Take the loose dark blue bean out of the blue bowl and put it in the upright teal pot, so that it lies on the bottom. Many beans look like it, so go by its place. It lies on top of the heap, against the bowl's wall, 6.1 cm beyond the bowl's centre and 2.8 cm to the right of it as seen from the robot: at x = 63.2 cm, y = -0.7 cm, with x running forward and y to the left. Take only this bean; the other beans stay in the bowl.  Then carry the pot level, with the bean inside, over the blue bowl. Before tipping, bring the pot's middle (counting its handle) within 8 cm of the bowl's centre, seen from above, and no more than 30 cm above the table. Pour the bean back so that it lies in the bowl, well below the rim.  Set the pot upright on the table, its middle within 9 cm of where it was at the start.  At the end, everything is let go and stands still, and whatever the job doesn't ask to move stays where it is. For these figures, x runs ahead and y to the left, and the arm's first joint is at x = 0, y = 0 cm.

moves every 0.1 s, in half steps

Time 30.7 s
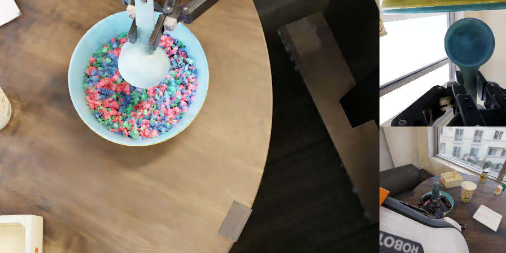C579 R490666307465492406594495466021e596585355

R483492493491492516490
R482494491496492512490
R486490490498492511490
R487490492498492511490
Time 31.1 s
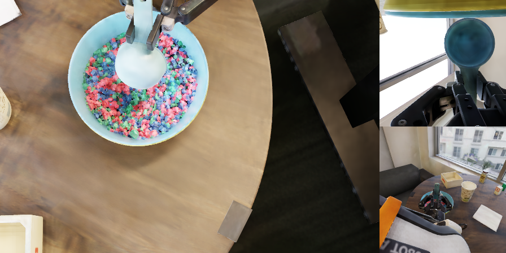C579 R489666307466489407594497466021e593586355

R487492492499492509490
R487496494498494507490
R492502494499494504490
R496504495
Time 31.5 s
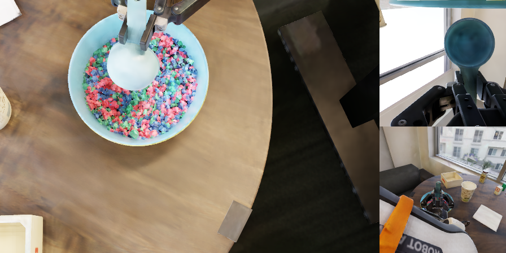C579 R487665306469487406595500468021e590587354

R501504497
R504502499
R506498498
R508498497
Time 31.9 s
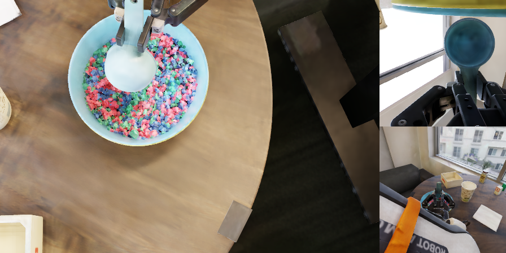C579 R487665306469487406595500469021e589588354

R508498497
R508498499
R506498500
R506496500
R504496501
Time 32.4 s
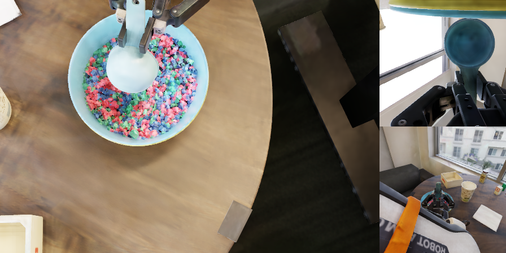C579 R487666306470487405595500470021e589588354

R504496501
R503496501
hold
hold
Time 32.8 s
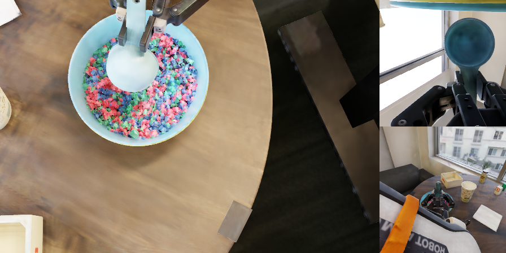C579 R487665306470487405595501470021e589588354

hold
hold
hold
hold
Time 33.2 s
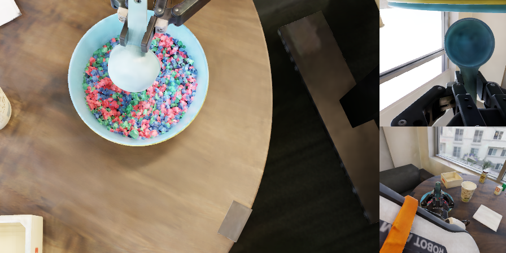C579 R488665306470487405595500470021e590588354

hold
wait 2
R497502499508504493490
R497504499515504488490
R501502496524506479490
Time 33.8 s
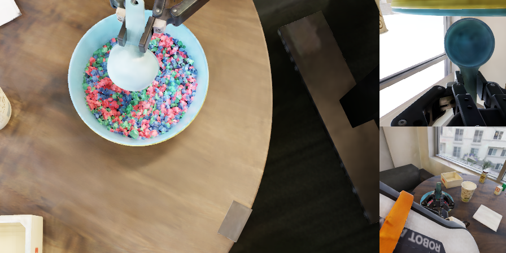C579 R487666307468492406595498468021e592587354

R504500494531508472490
R506498492536510468490
R509496490537510468490
R511496490537510466490
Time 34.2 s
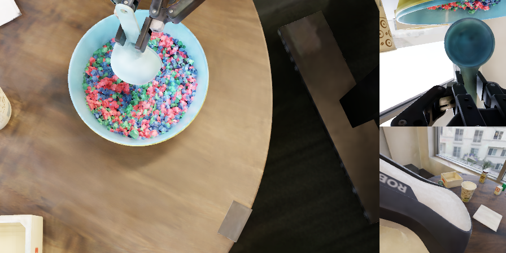C579 R486667307464512407592491463021e602584355

R511500490539510465490
R509504490539510465490
R507506489539510465490
R505508490536510464490
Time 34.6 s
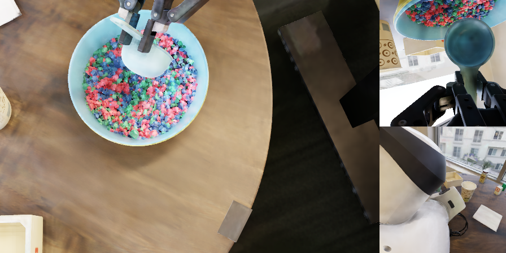C579 R488668306464540416587482454021e614582354

R502508489536510464490
R498508488536510464490
R493508486539510465490
R491508482539510465490
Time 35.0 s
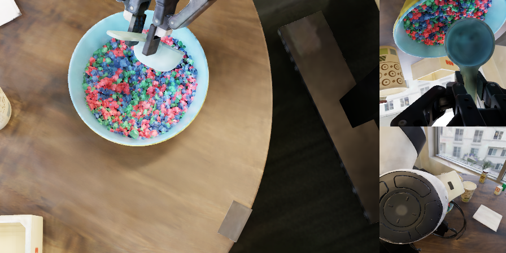C579 R489669306469562428581478446021e618581353

R491508480539508465490
R491510475539508465490
R489512476541506466490
R488516470541504466490
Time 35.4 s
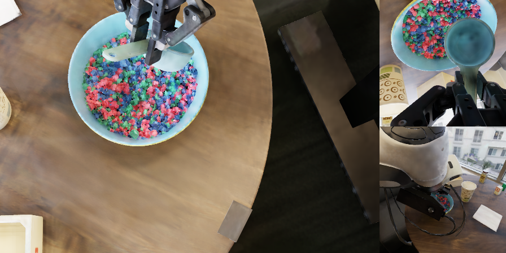C579 R490668304477580445575479437021e618581351

R488520466543500466490
R488522447542492468490
R489524434543484472490
R489524419543478477490
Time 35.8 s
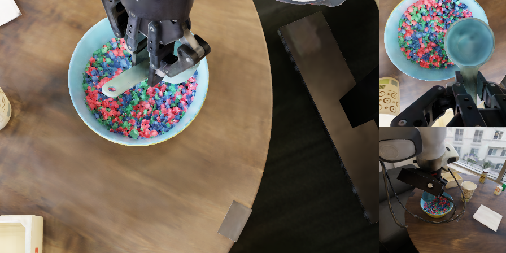C579 R492669297488593465575485436021e613582348

R489524408543474478490
R491524401543472478490
R490524400543472478490
R490524400543470478490
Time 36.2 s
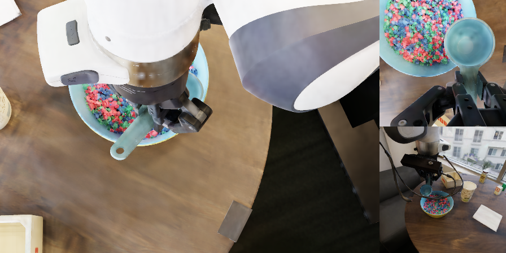C579 R493670285497599486583494444021e602584343

R488524400544470480490
R488524400544472480490
R488524398546472480490
R488530400546472480490
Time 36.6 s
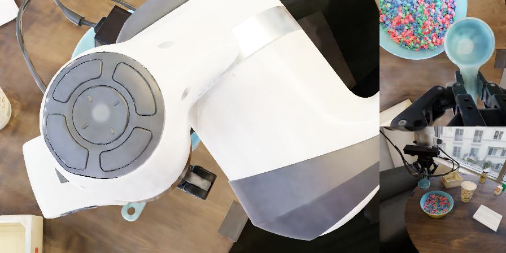C579 R494670272504600508590500457021e590590335

R487534403546472480490
R485556414546472480490
R486576424547472482490
R485598444543476483490
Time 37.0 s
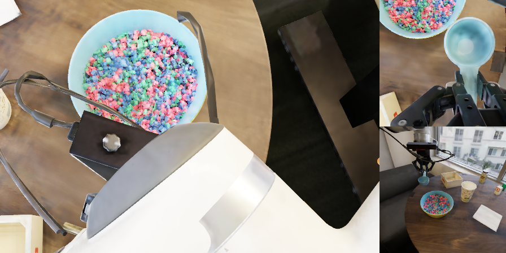C579 R494675262506595531596503471021e577600322

R487612462538478482490
R490604478533482484490
R492594488524486485490
R494578494519488489490
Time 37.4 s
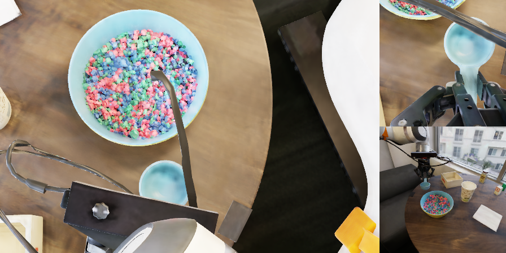C579 R493688259507590543598503478021e571611313

R496558495514490491490
R501548496510492492490
R503544497508494493490
R503544497508496493490
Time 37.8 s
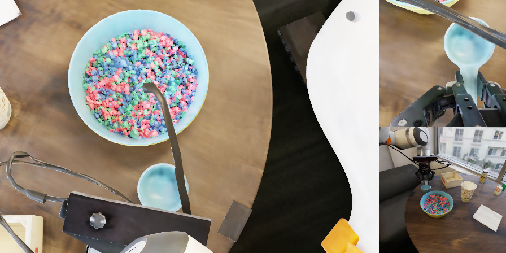C579 R493694259508588546598502480021e569615311

R502544495506496494490
R502544495507494495490
R502544493505494496490
R502544493505494496490
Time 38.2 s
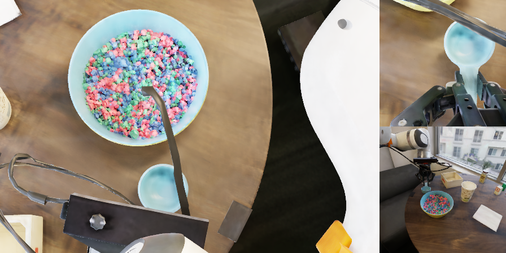C579 R493697259509588547598501480021e568616311

R502546495505496496490
R502544495505496496490
R503538497505496496490
R505534496505496496490
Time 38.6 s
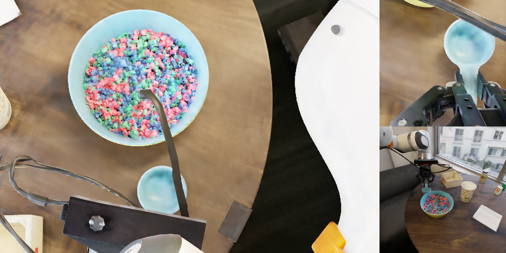C579 R492699259509588547598501480021e568617310

R505530496505496496490
R505528496505496496490
R505528496505496496490
R505524496505496496490
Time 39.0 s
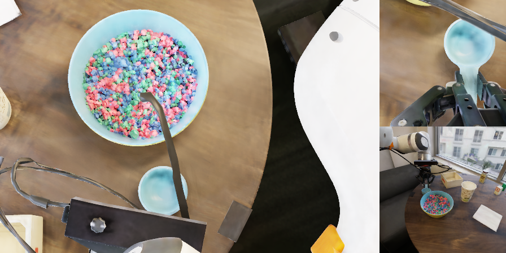C579 R493701259509587548598500481021e568617309

R502518495
R501506496
R499500496
hold
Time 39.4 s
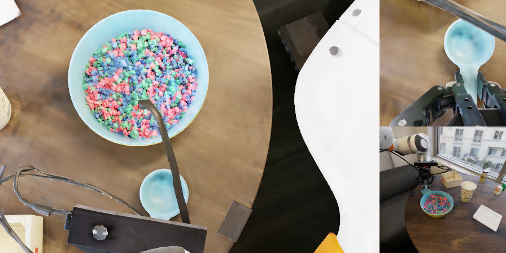C579 R493702258509587549598500482021e568619308

R500500500500500500514
R500500500500502500514
R503500501500502500514
R503500501500502500508
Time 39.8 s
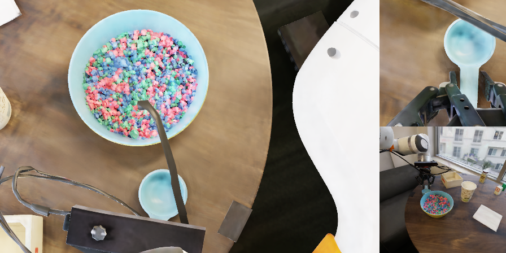C579 R493703258509587549598500482035e567619308

hold
R503496501
R503496501
R503496501
R503496501
R503496501
R503496501
R503480497
R502462493
R501440485
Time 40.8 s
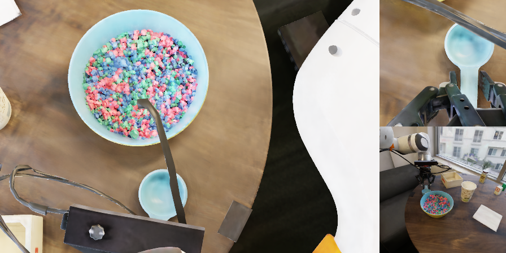C579 R492700258509587549598500481035e567619308

R500424477
R500432477
R498446477
R498474484
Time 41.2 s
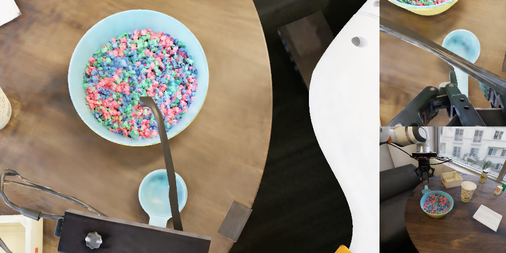C579 R493689256509587549598502480035e568619306

R496494489499496496500
R495508493499496496500
R496510495501496496500
R496510495
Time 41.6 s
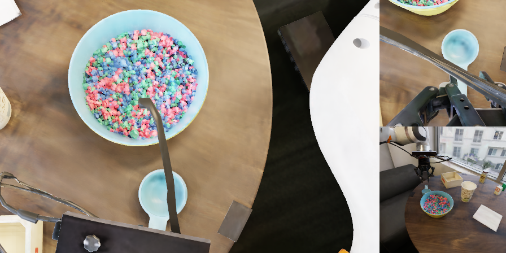C579 R493688255509587549598501480035e568620306

R496506495
R496506495
R497502497
hold
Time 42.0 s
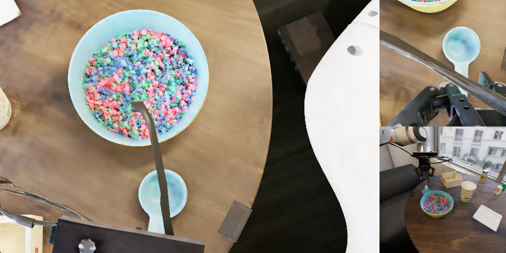C579 R492689255509587549598500482035e568622305

hold
hold
hold
hold
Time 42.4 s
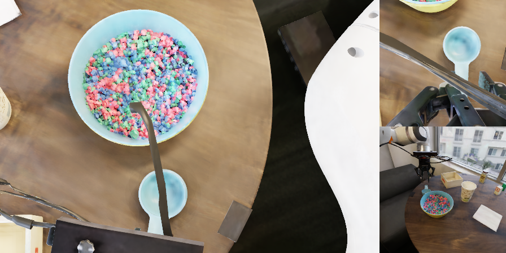C579 R492689254509587549598500482035e568622305

hold
hold
hold
hold
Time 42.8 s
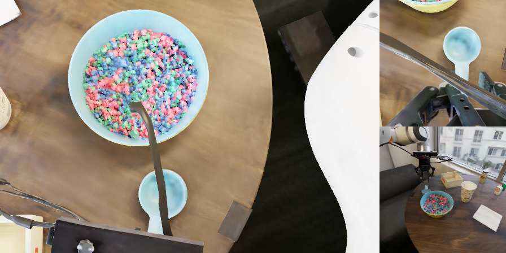C579 R492689255509587549598500482035e568622305

hold
hold
hold
hold
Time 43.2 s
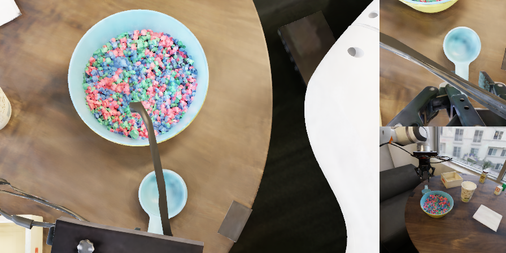C579 R492689255509587549598500482035e568622305

hold
hold
hold
hold
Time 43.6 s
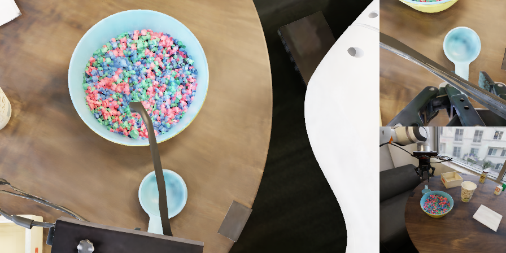C579 R492689255509587549598500482035e568622305

done
